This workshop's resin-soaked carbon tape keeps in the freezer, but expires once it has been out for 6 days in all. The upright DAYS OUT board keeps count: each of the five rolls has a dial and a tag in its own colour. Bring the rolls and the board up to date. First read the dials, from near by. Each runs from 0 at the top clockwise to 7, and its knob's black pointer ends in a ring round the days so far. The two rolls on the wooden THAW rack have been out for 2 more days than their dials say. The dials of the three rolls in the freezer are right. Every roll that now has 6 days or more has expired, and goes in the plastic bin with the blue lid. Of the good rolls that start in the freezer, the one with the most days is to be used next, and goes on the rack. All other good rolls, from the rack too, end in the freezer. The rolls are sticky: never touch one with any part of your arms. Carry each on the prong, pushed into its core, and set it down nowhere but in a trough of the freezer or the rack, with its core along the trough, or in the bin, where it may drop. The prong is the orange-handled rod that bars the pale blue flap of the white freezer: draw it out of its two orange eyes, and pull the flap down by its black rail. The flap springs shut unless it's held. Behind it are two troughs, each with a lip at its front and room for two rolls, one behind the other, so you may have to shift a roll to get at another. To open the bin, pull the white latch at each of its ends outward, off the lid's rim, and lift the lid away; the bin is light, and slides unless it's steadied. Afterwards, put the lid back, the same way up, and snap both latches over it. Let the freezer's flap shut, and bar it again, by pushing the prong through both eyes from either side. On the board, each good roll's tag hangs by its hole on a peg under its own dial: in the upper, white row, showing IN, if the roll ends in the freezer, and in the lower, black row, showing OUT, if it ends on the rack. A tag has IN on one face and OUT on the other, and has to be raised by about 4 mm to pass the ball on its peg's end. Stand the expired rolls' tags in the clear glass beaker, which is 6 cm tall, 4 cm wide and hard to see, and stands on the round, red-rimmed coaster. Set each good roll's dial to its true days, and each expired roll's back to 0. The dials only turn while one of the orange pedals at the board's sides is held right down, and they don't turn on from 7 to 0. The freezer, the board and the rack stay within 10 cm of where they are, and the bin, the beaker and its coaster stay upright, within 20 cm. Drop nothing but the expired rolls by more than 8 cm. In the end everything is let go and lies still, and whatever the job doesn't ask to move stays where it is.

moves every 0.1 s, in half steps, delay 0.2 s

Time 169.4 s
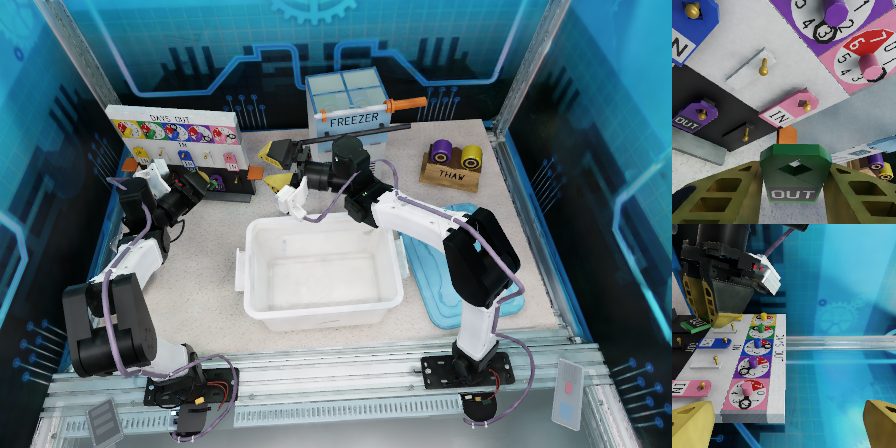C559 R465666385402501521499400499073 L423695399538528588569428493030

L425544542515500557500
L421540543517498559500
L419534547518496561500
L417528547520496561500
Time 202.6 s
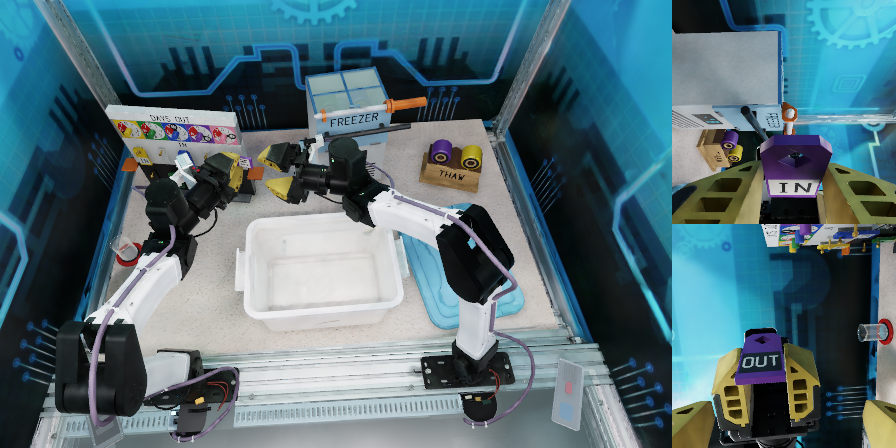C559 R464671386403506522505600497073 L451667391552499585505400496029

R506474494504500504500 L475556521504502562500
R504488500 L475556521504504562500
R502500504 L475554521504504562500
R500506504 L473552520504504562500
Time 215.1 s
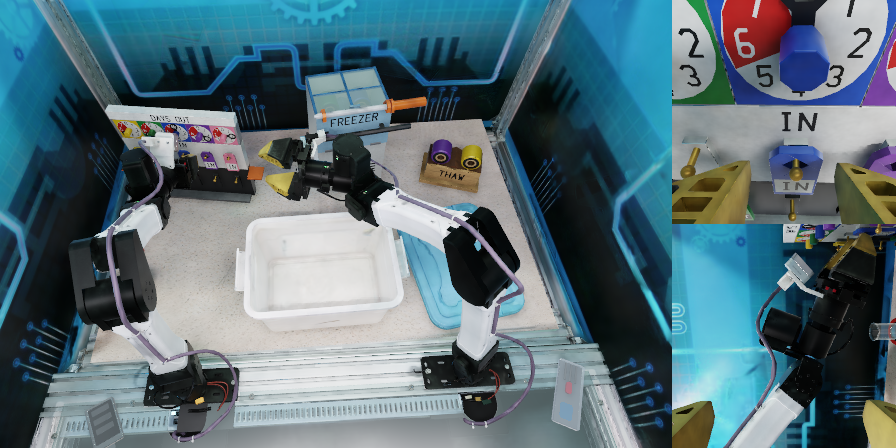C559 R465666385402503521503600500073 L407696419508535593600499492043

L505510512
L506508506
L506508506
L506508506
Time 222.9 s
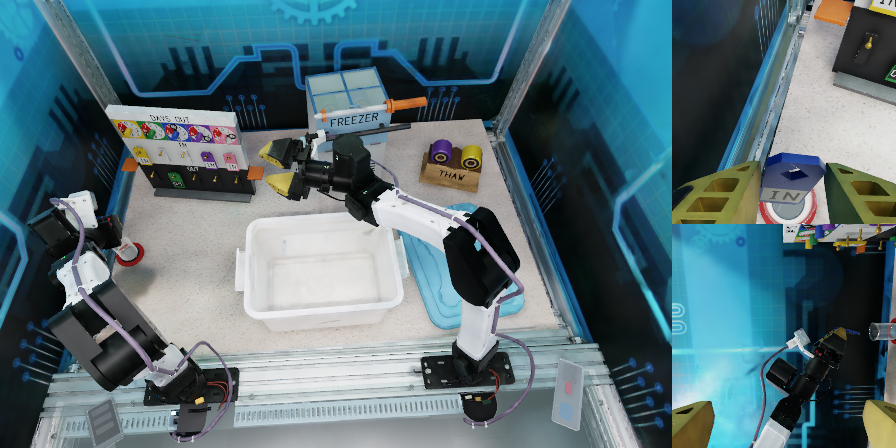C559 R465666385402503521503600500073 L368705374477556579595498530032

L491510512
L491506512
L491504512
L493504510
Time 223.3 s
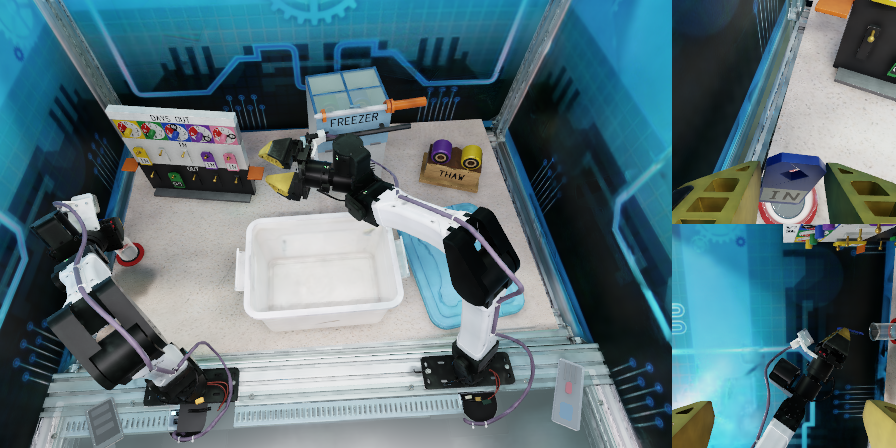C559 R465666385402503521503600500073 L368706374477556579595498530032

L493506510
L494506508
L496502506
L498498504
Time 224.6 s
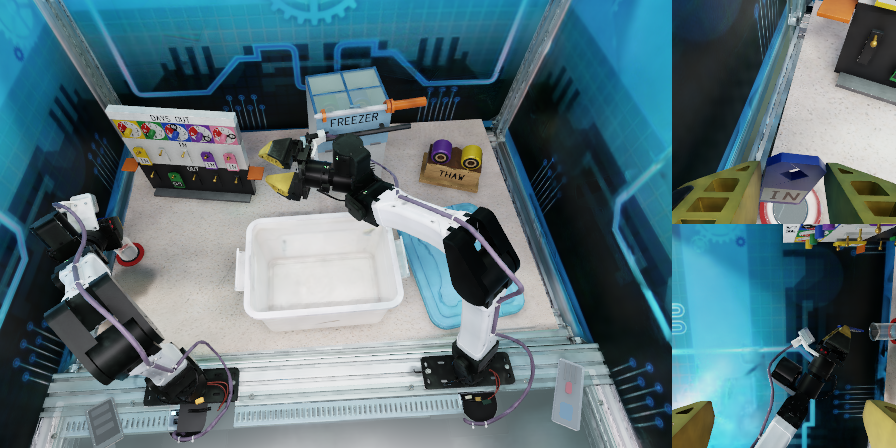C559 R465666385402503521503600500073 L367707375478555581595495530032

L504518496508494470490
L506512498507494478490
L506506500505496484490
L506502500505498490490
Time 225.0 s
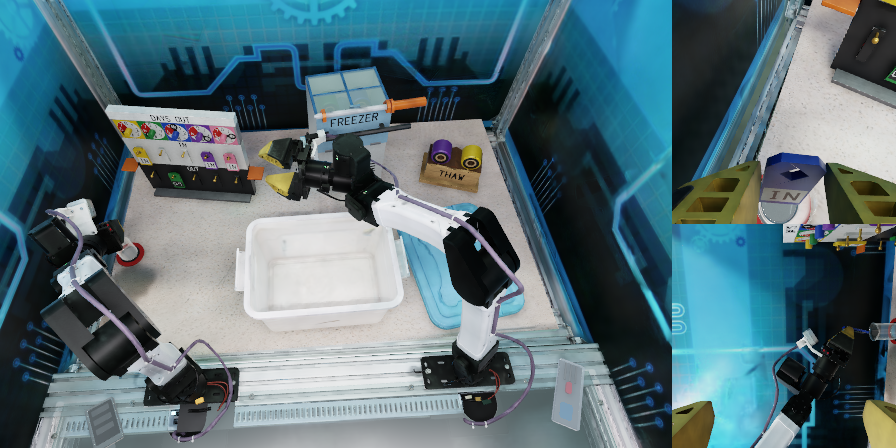C559 R465666385402503521503600500073 L367710374482555581593484532032

L504500502502498492490
L502500500502498494490
L502502500500498494490
hold
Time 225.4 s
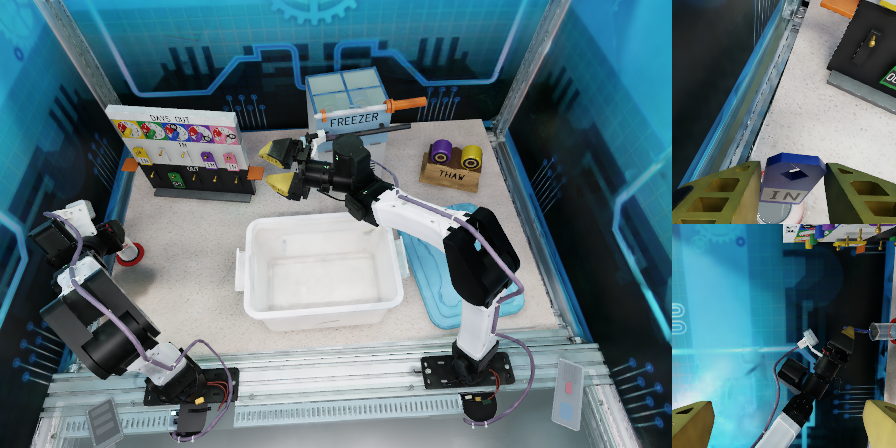C559 R465666385402503521503600500073 L367710375483554582593481532031

hold
hold
L500510498
L500518498
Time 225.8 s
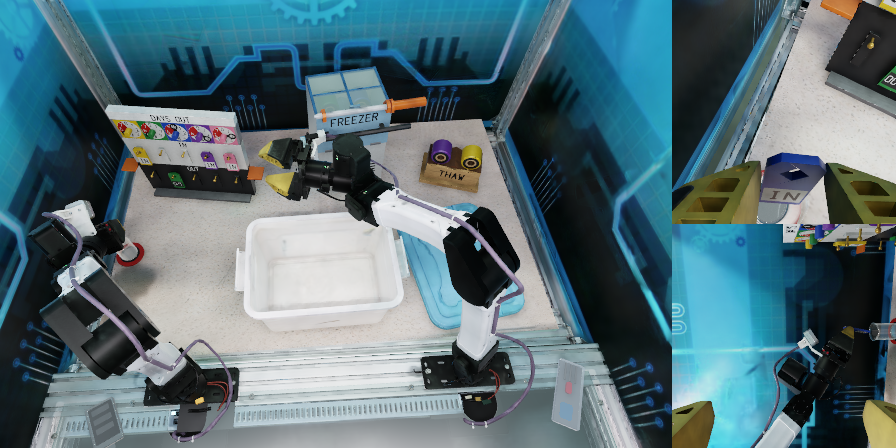C559 R465666385402503521503600500073 L367710375483554582592480532031

L500524498
L500524500
L498520502
L496516504
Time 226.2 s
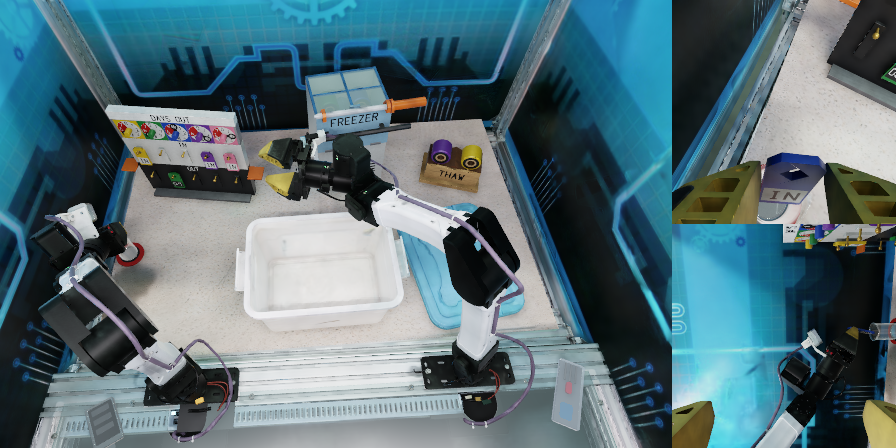C559 R465666385402503521503600500073 L368714374484556582592478533031

L496516504
L496516504
L496510502
L498508502
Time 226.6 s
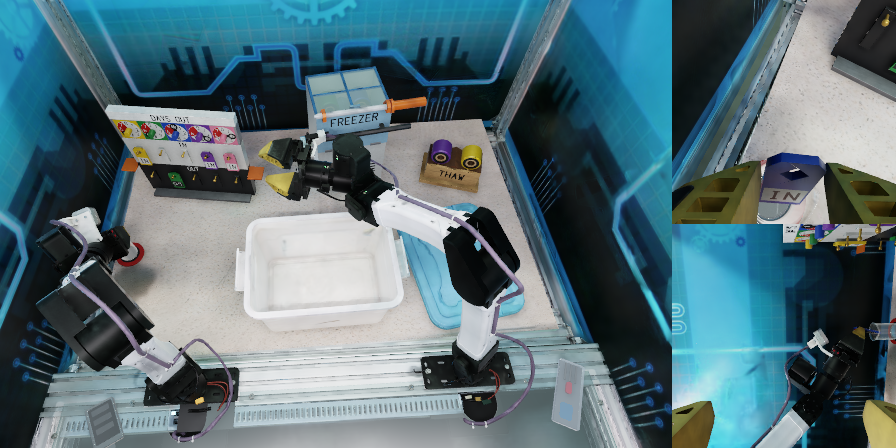C559 R465666385402503521503600500073 L368718374484556582592478533031

L498508502
L498510502
L498512502
L498512502
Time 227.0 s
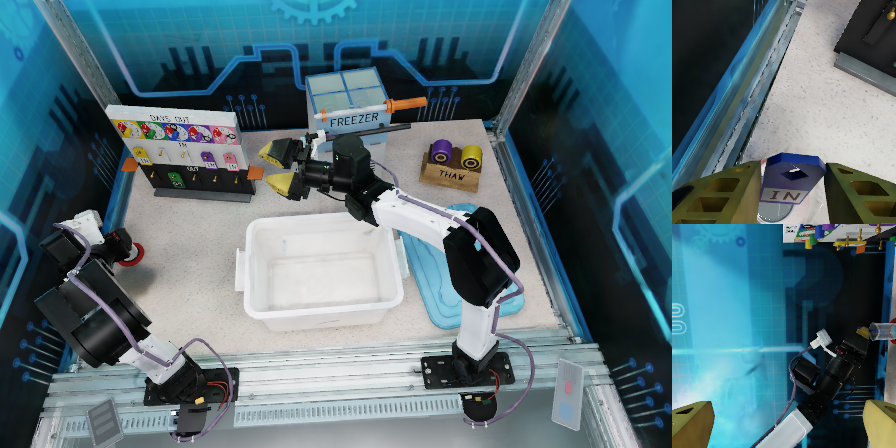C559 R465666385402503521503600500073 L368720374484555582592479533031

L498510504
L498506502
hold
hold
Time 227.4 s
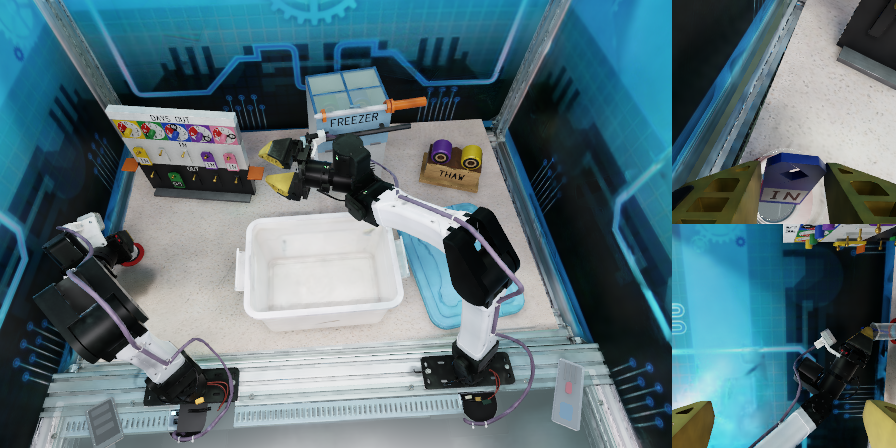C559 R465666385402503521503600500073 L368723374484555582592478533031

hold
hold
hold
hold
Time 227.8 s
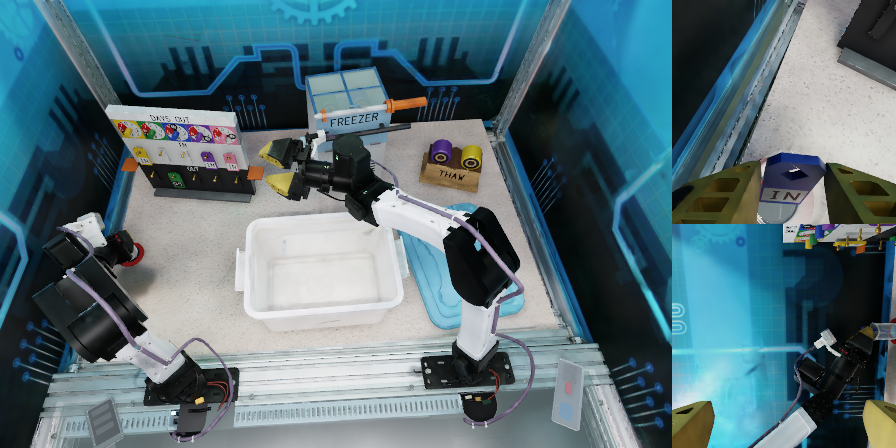C559 R465666385402503521503600500073 L367722374483555582592479533031

R512500501516502495500 L500500500500500502514
R524500501531504490500 L500500500500500502512
R532498500545504485500 L500500500500500502509
R542488500555506483500
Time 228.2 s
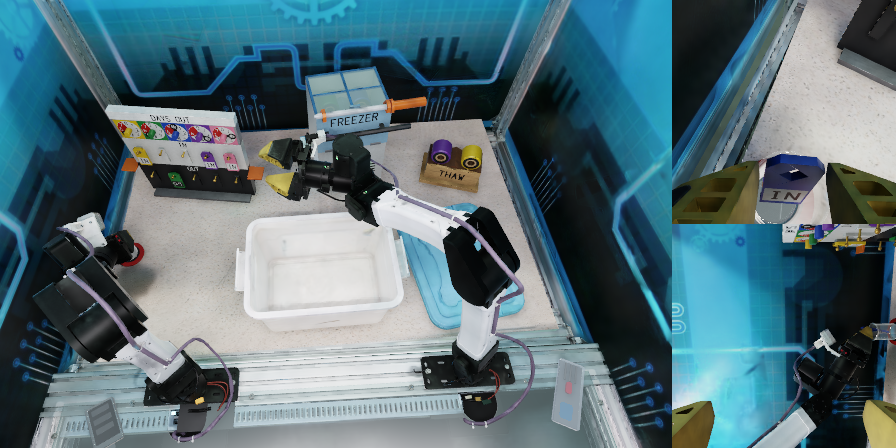C559 R465667385402504521504600503073 L367722374483554582592479532042

R548470497561506486500
R550460493567506486500
R550458493567506486500 L500488500
R548464495567506484500 L500474500
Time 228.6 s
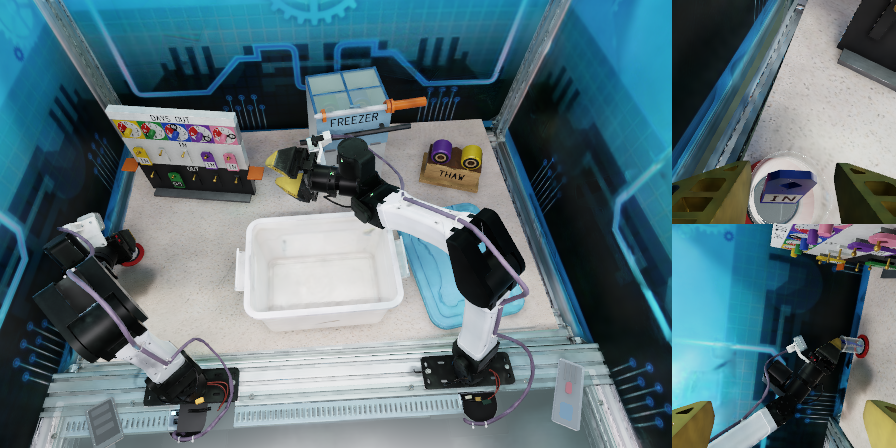C559 R470670385403508524513596524073 L367722374483554582592479532042

R550470499567506482500 L500460500
R550472501567508482500 L500448500
R554472507565508482500 L508438506502504506500
R555470511565506484500 L517434511502508508500
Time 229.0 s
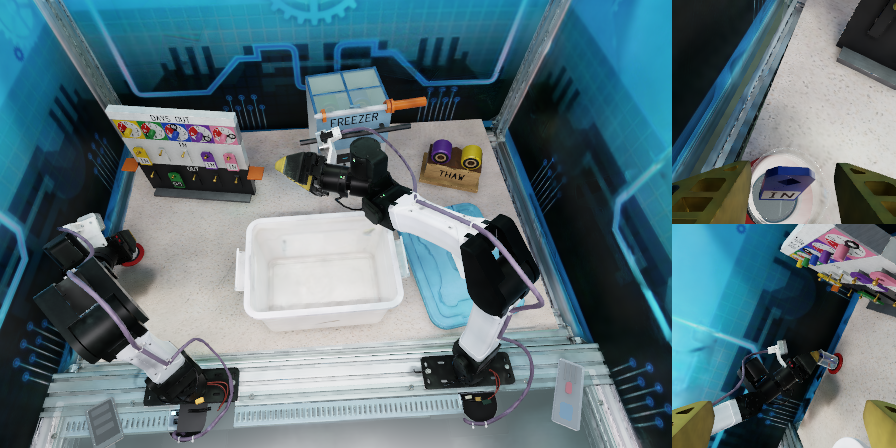C559 R476669385404508527521585549073 L368721374484555582592479533042

R559468519565506484500 L543440519503520512500
R561468524563504484500 L567446526505530516500
R547468513551502487500 L563454524505528514500
R543466511549498489500 L571456524505530516500
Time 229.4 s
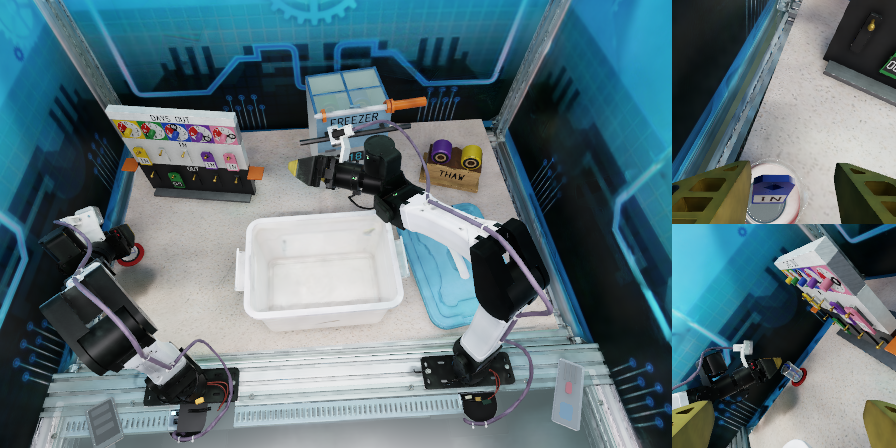C559 R484669391406508534530567568073 L372714376486552584595483527042

R544464509549496489500 L577462521505532516500
R544464509547496489500 L577466519505532516500
R547462513549498489500 L583468517505534516500
R547462515551496489500 L587470517503536516500
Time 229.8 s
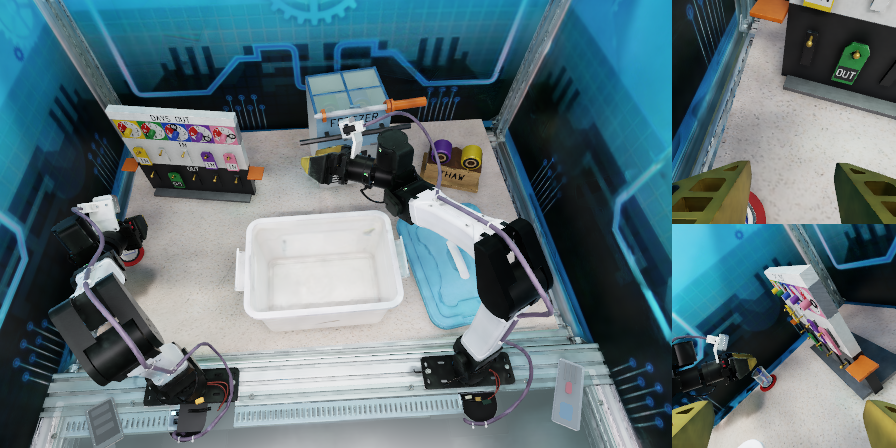C559 R490669395407508537535552578073 L382708381494547588599491512042

R543460513547496491500 L581472515503534514500
R543458515549496491500 L583472515503536516500
R541456516553496489500 L583468517505536518500
R535456514551494491500 L577466517505534516500
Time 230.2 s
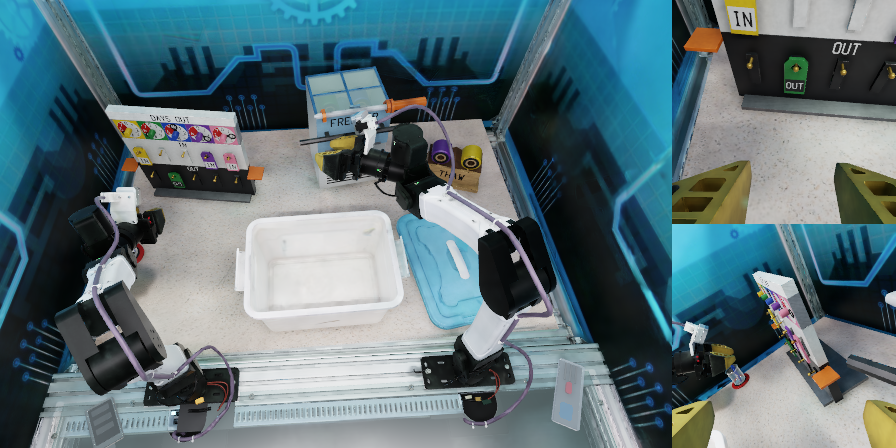C559 R498669400408507539539536585073 L393705384505545589600499495042

R535454516551494491500 L581458519507534518500
R533452516553494489500 L581450521509536519500
R527452514549496491500 L573444522511532519500
R525456511549496491500 L575440524513534521493
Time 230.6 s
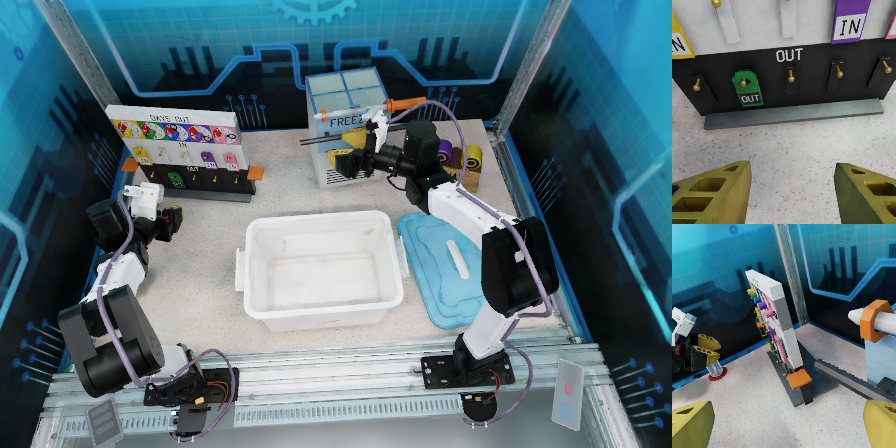C559 R504668403408506540540519590073 L406704387517545588597506478042

R525462510549496489500 L577442525513534521493
R523462509547496489500 L573446522511532519500
R524460505549498487500 L575448522511534519500
R522458501553498487500 L577452523509536519500
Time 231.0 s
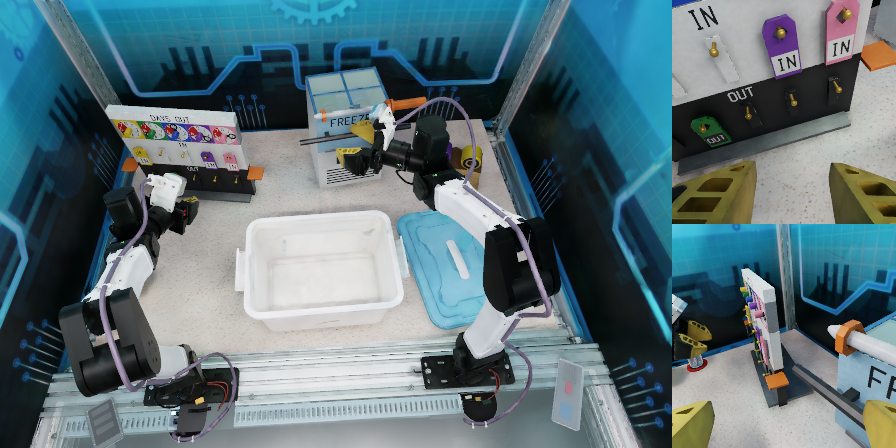C559 R508667405409505541541502591073 L417698392528542586591517463037

R520458497549498487500 L573460520505534518500
R524456493551498487500 L577466521505534518500
R525454489553500485500 L581468519503534518500
R523454485551500485500 L573472518503532516500
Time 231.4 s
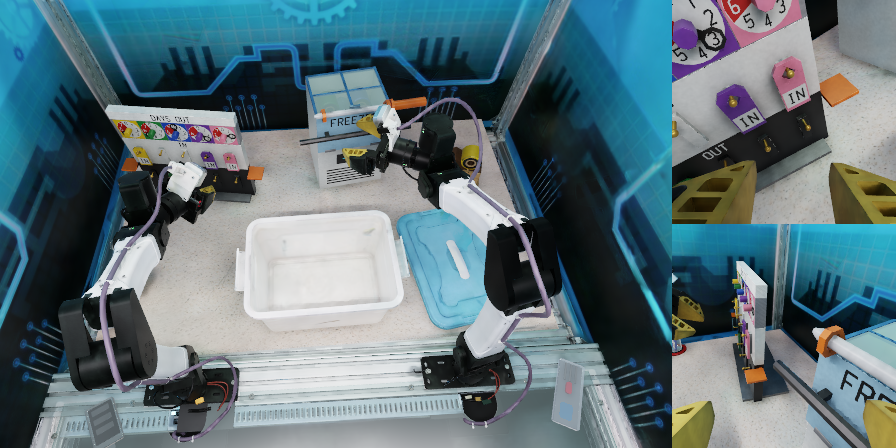C559 R511666407409505542541485590073 L428692396537540584582527450037

R525452479551500485500 L575468518503534518500
R527452476553500483500 L577468519503534518500
R527460478547500485500 L573470516503534518500
R527464478547500483500 L577472515503534518500
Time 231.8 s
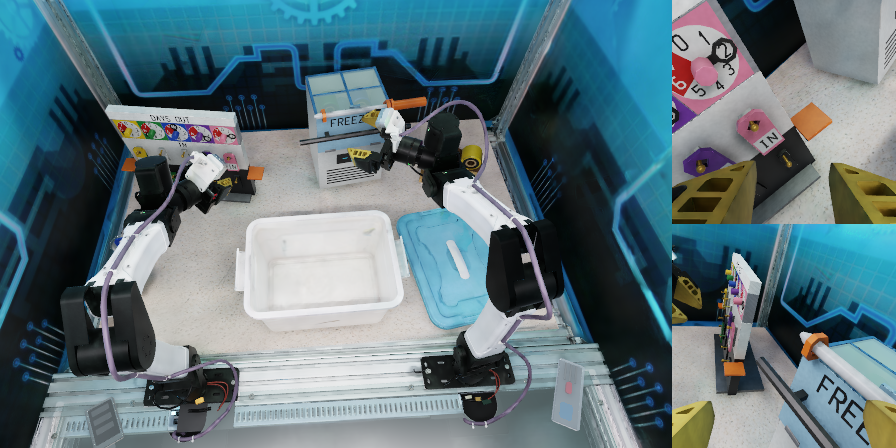C559 R514664407410503544540465585073 L440688400547541578570536439037

R527468478547500483500 L579474515503536518500
R525470477545498485500 L575476512501534518500
R525468477545500483500 L577474513503536518500
R525466477549500483500 L580472511503536518500
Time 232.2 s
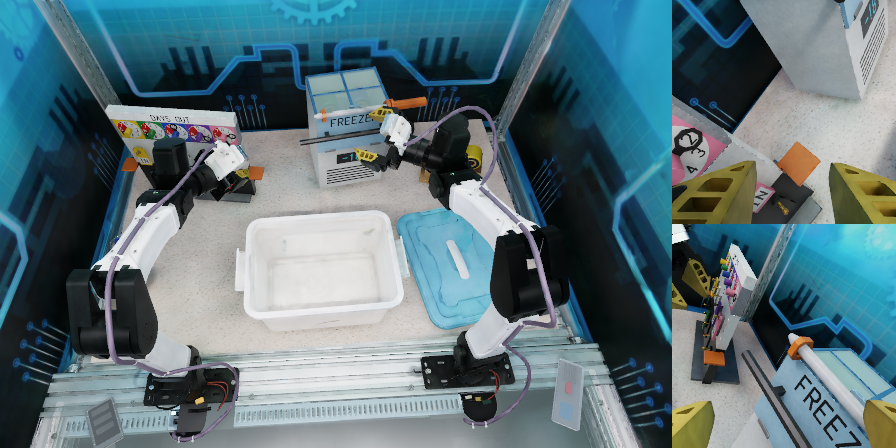C559 R518663406411503545537448577073 L451684404556543571556544430037

R523466477545500485500 L574476508501534518500
R531468484547500483500 L578476507501534518500
R537470490551500479500 L580478507501536520500
R533472492547500483500 L566484502499532516500
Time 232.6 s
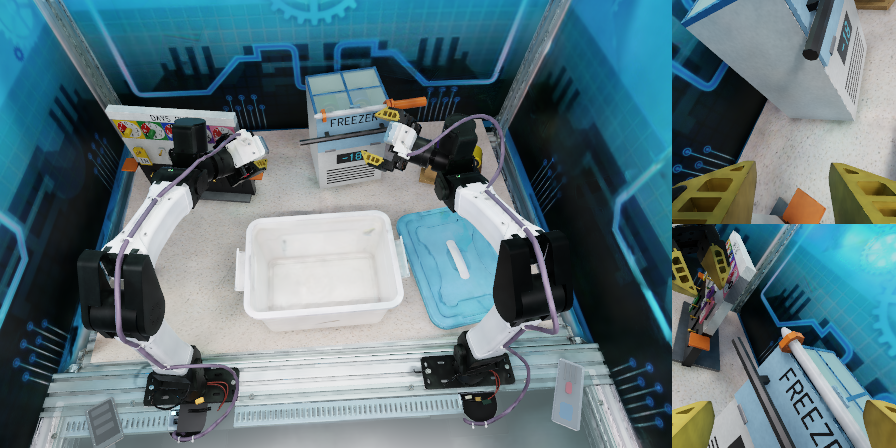C559 R521662406412502547533433567073 L463679409562545564540552425037

R540476502549500481472 L564492502497528516500
R545482511553500477472 L562500502495526514500
R558490529556502473485 L560508509495520512500
R562500544556502471500 L556518509494516508500
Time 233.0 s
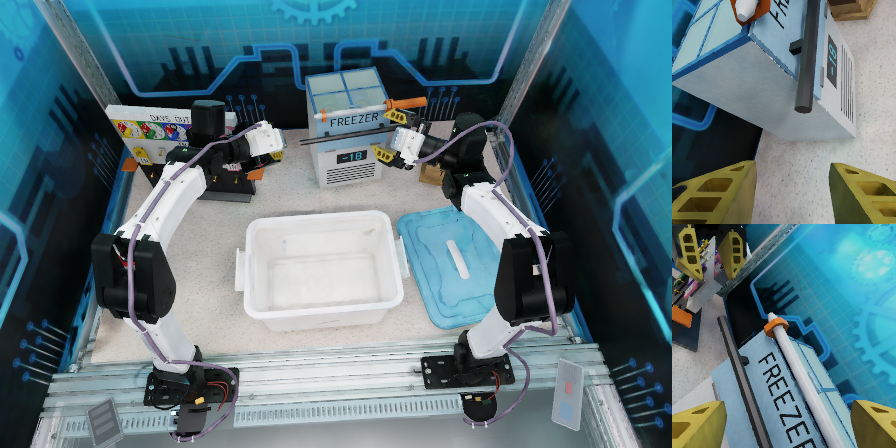C559 R528662408413501549528419552047 L473676412567548557525557422037

R544500541545498477500 L536520502492510506500
R542496542545498477500 L520510499494506504500
R546490543549498477500 L510500495496502504500
R542484539545498479500 L506492492
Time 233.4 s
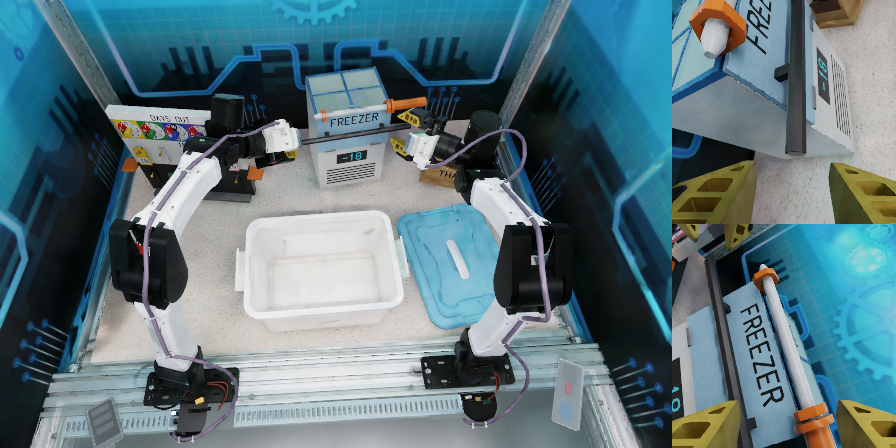C559 R537666415415503552519409536046 L479680415569550552519557420037

R546490541545500479500 L506492494
R540492538543498478500 L506492494
R534488534539498482500 L506492494
R530490534535498484500 L504494494
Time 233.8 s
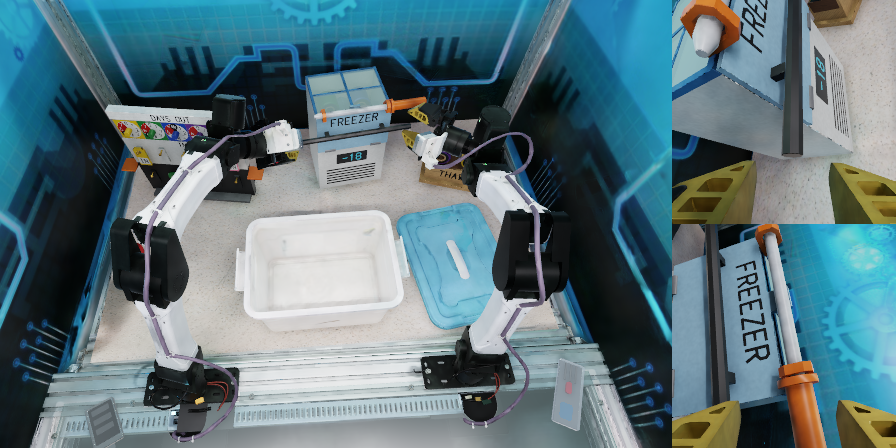C559 R544668422416502554510402520046 L479679414569550552519557420037

R522488529531498484500 L502502496
R518486529531498486500 L498508498
R513484519523498489500 L498506500
R503486516518498493500
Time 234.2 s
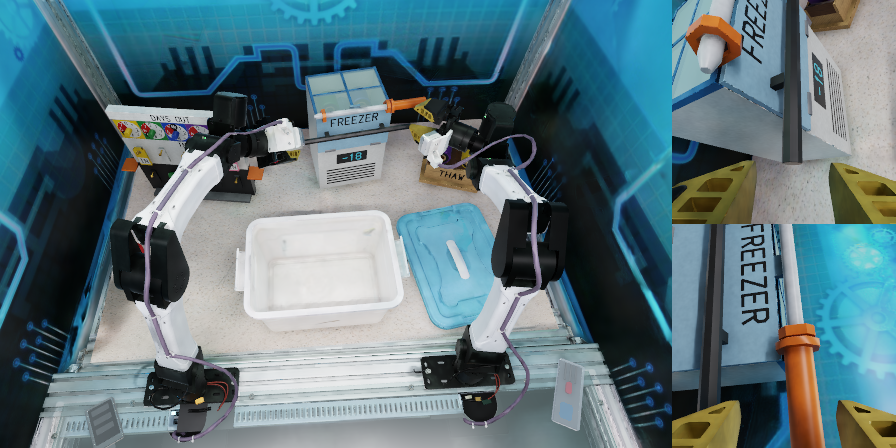C559 R548669427416501555504400508046 L480678414569551551518556419037

R495484514514498495500
R491482516512498497500
R487484517512498497500
R487484519510500497500
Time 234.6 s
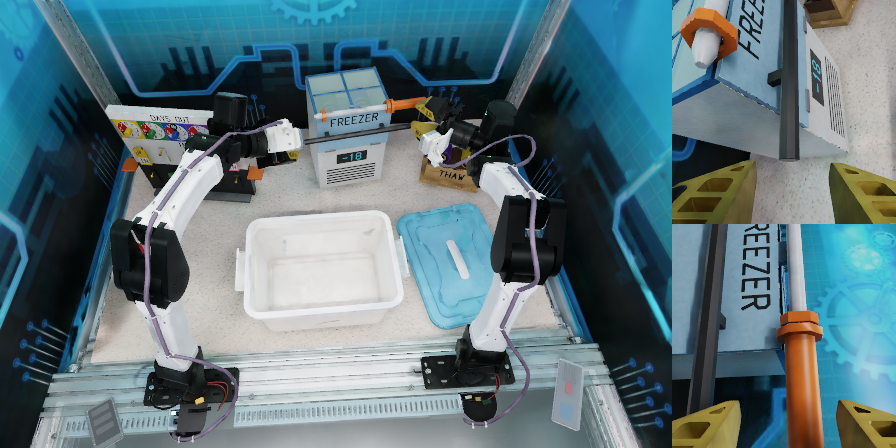C559 R549669429416501555502400504046 L480679414569552551518556419037

R483484519510498497500
R483484515510498497500
R489486511508500496500
R493488510506500498500
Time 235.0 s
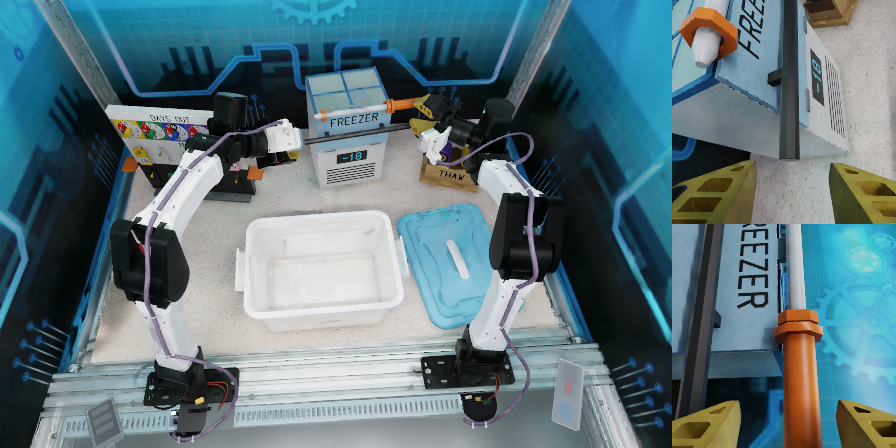C559 R547669431416500554501400502046 L480679414569552551518556419037

R495490510
R495488510
R495488510
R496490508
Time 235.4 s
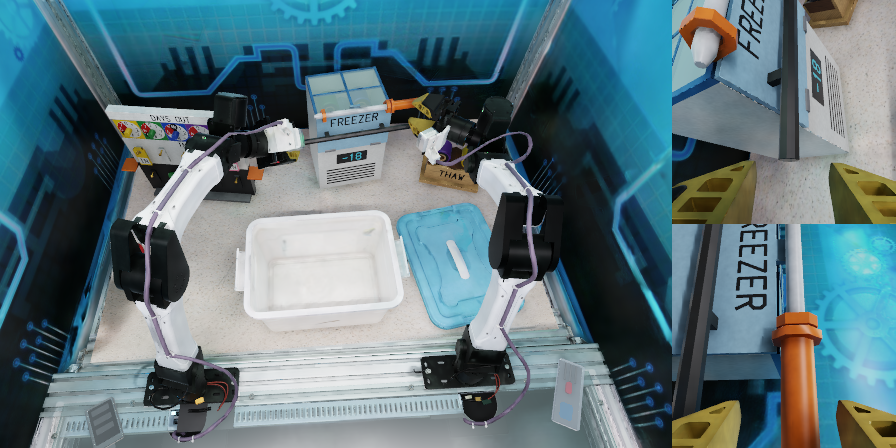C559 R547669431416500554501400502046 L480679414569552551518556419037

R496494504
hold
hold
hold
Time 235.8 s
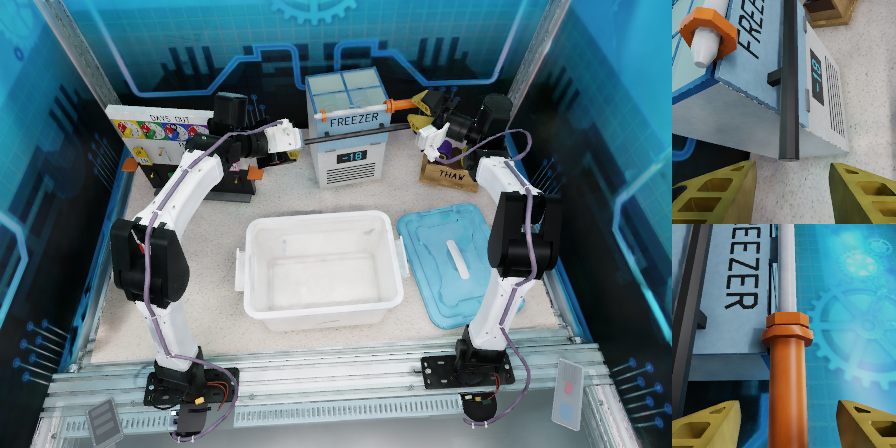C559 R547667432416500554500400500046 L480679414569552551518556419037

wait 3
R494500506500502500500 L508504508
R485500513 L515510513
R477500517 L523512519
R475502517 L525506523
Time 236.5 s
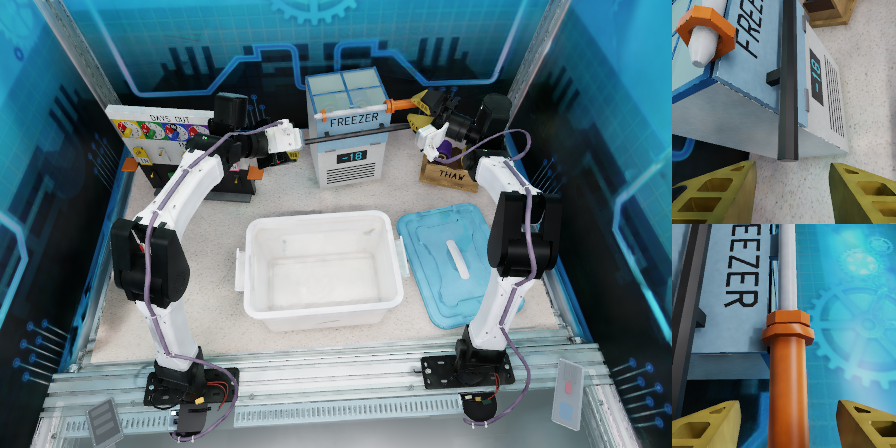C559 R546667433416499554500400499046 L481681414569553550517555418037

R485504511 L515492519504500496500
R487506509 L513488519506498496500
R489506509 L511488519506498496500
R485506509 L515490519504498496500
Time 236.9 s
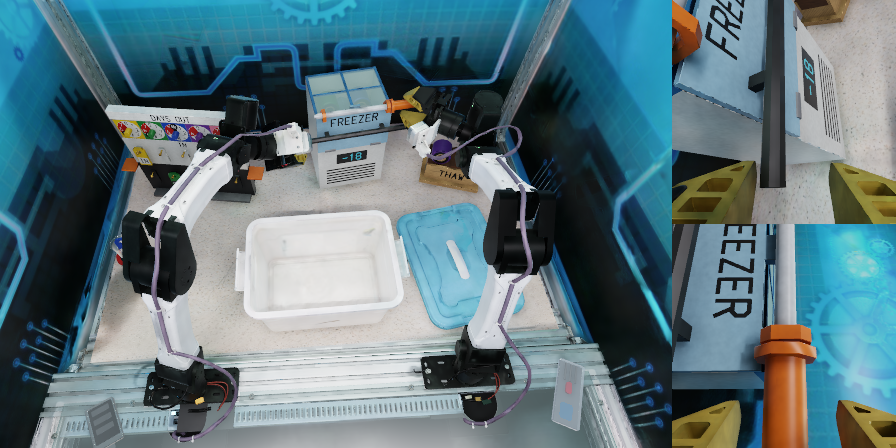C559 R542667435416499554500400498046 L484684416569554549515555418037

R490506507 L511490515
R496506504 L509490515
R500506502 L509488515504496496500
R502506500 L513490517504496496500
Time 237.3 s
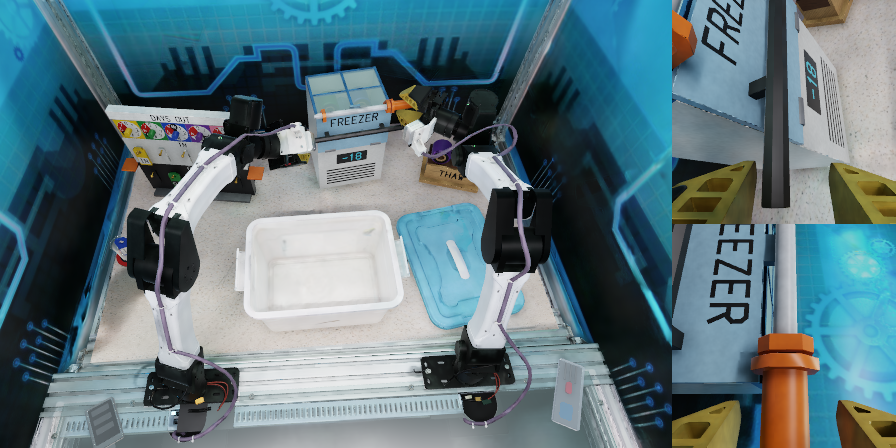C559 R540667436416499554500400498046 L486685417569553548515555418037

R500506500 L513492517502496496500
R500506500 L509490515
R500506498 L503486512502496496500
R500504498 L499484510504496496500
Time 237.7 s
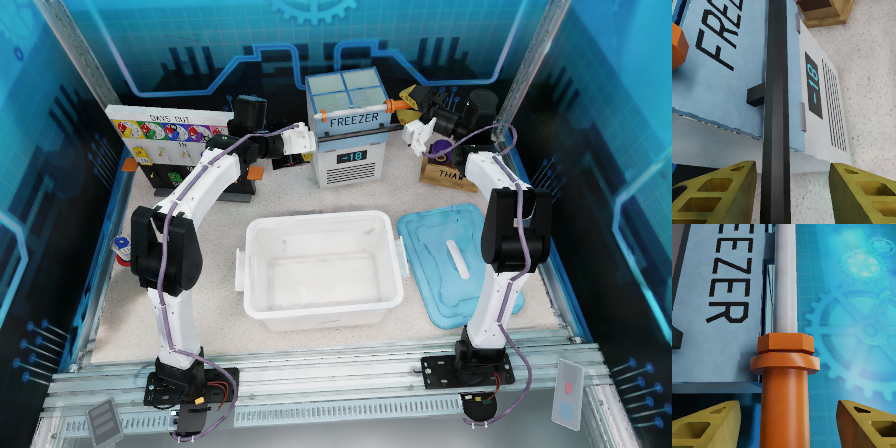C559 R540667436416499555500400498046 L488686419569553549515555418037

L500484508504496496500
R500502498498500502460 L500486508
R500500498500500502460 L500488504
R500500498500500500476 L500492502
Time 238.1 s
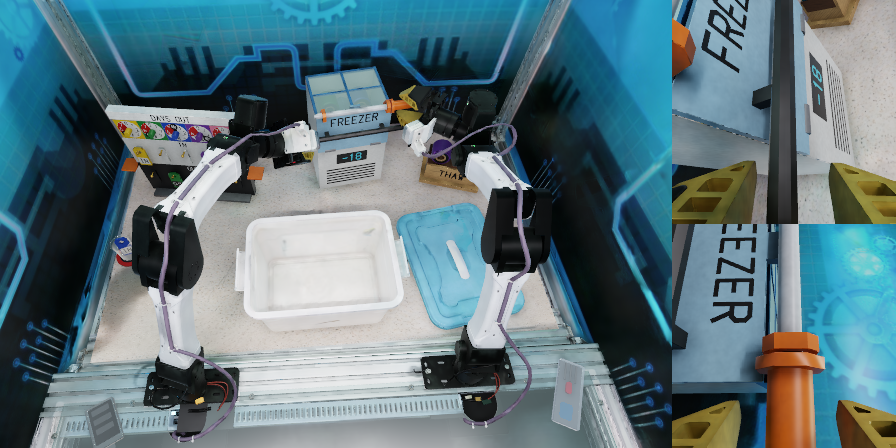C559 R540668436416500555500400499035 L488685419569552550517556419037

R500502498498500502480 L500496500
R500502498498500502480
R500502498498500502480
L500500498500500500480
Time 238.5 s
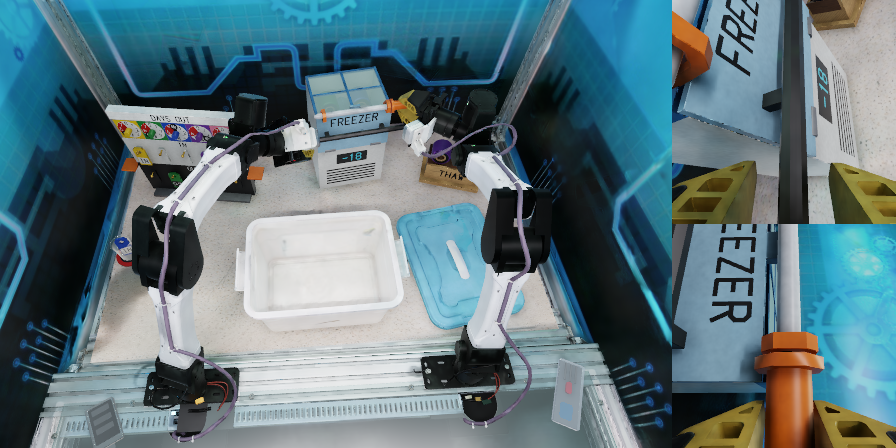C559 R540667436416500555500400499021 L488684420569551551518556419037

L500500498500500500480
L500500498500500500490
hold
hold
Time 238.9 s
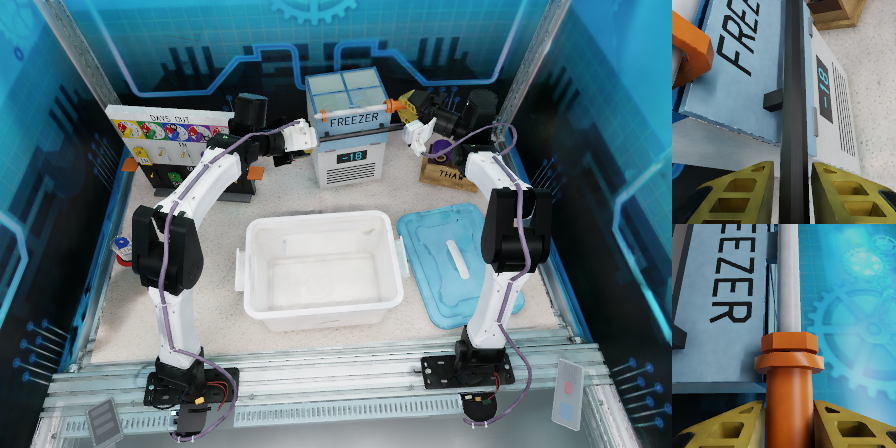C559 R540667436416500555500400499021 L488684420569551551518556419017

hold
hold
hold
hold
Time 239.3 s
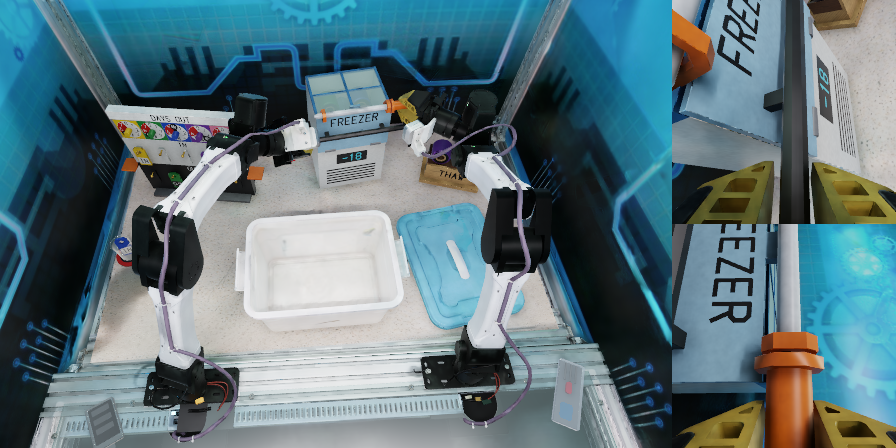C559 R540667436416499555500400499021 L488684420569551551518556419017

hold
R514500503
R526500508500500498490
R537500510
R545500513
R571498520
R597498526
R609500526
R603498524
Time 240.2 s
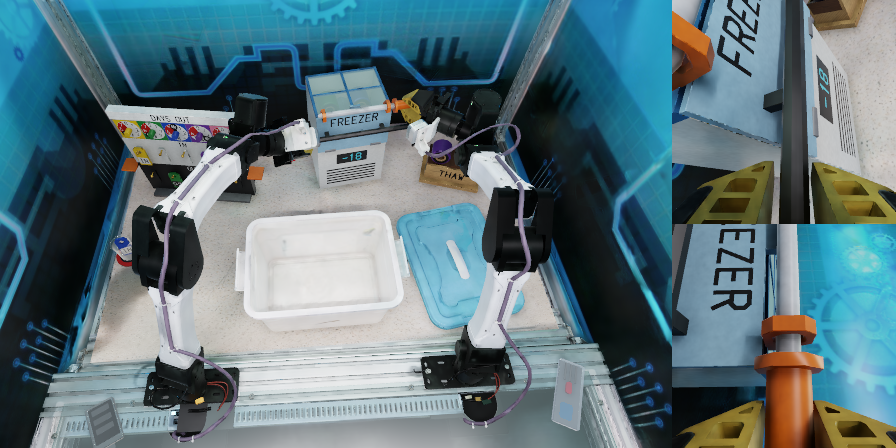C559 R547667437416499555501400499021 L488684420569551551518556419017

R593498523502496496490
R591498523502494496490
R593498523504496496490
R595496522506498494490
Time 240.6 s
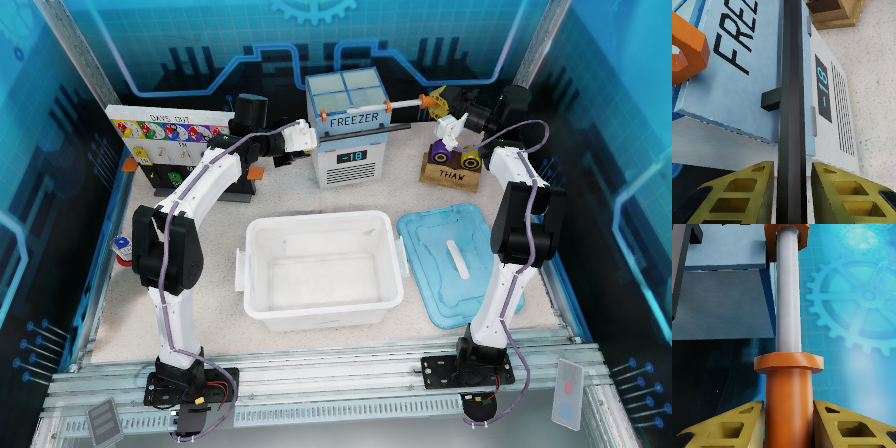C559 R562668441416499555501400501021 L488685420569551551518556419017

R591494519506498494490
R579494517506498494490
R567494514506498494490
R546494509506498494490
